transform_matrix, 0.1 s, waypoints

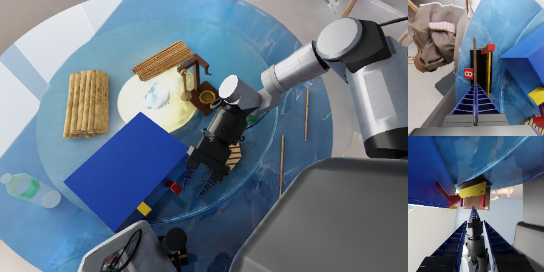R 306 -78 148, -12 85 -51, -97 -20 -11, 40. L 277 133 99, 18 19 -97, 82 -57 4, 5. Camera 161 37 825, 31 -34 -89, -74 -67 0
right matrix: 0.199 -0.973 -0.121 0.306 -0.482 -0.205 0.852 -0.078 -0.853 -0.111 -0.510 0.148; gripper: 0.040
left matrix: 0.546 0.819 0.176 0.277 0.798 -0.573 0.187 0.133 0.254 0.038 -0.966 0.099; gripper: 0.005

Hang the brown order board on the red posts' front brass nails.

right matrix: 0.192 -0.974 -0.120 0.305 -0.481 -0.200 0.854 -0.078 -0.856 -0.107 -0.507 0.147
left matrix: 0.561 0.817 0.137 0.284 0.787 -0.577 0.216 0.127 0.256 -0.014 -0.967 0.095; gripper: 0.000
